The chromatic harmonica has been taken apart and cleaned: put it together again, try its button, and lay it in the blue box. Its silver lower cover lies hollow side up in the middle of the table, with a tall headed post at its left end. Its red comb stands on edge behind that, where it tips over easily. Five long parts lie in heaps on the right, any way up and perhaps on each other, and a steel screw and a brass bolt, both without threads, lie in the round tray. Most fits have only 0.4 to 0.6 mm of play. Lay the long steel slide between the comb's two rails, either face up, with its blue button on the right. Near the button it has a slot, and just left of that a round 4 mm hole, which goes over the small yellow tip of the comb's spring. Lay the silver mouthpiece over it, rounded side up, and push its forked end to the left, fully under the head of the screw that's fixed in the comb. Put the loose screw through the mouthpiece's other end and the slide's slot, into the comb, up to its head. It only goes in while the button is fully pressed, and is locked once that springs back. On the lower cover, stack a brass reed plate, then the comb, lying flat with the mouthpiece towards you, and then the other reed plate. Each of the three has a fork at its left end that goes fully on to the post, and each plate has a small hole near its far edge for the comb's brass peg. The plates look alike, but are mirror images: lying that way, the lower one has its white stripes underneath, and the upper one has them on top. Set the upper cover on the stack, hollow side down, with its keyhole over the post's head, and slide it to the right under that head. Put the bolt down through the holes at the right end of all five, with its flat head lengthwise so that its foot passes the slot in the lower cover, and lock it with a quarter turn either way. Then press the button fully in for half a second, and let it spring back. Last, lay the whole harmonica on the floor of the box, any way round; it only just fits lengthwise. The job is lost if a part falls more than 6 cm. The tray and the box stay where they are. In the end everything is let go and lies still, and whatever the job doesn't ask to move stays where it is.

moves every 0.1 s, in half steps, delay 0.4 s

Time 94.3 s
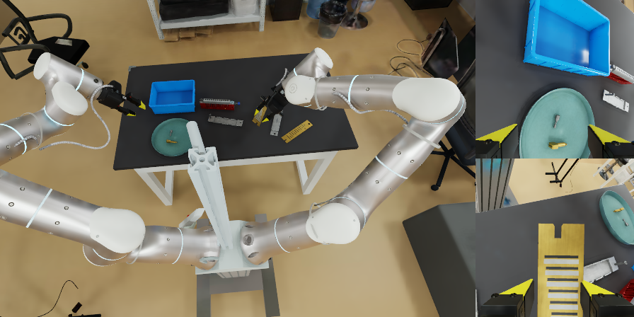C561 R520731437437577488427447544042e623621356 L383718437554582519582444511063e334619310

R462478524489506521490 L574486505489490481500
R465482522489506519490 L576486505489492483500
R465482522487506519490 L582484507489492483500
R465482520487504521490 L586482506491494481500
R479490515493502514490 L562490500495498488500
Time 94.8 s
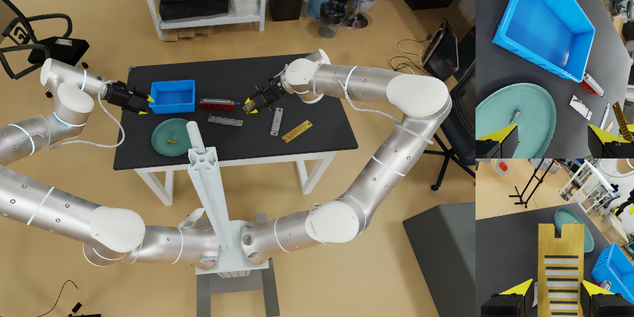C561 R508722444419557486446437557042e623627363 L397715439568571520564430531063e334621314

R481490517491504511490 L560490500493498490500
R473484516489504517490 L568484506489494485500
R467484518487504521490 L582480507489496483500
R479494513491502513490 L562490502495500490500
R481494513491502513490 L562490502495498490500
